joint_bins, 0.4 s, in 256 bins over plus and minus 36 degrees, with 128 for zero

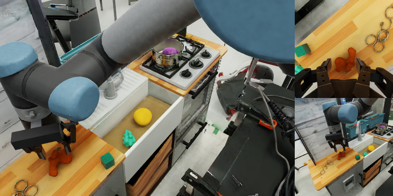R joints -168 -40 84 -134 -90 225, 664 273 98, -1 0 -100, 55 84 -1, 50. Camera 241 406 660, 46 -54 -70, -76 -65 0

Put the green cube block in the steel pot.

123 124 142 118 128 109 150
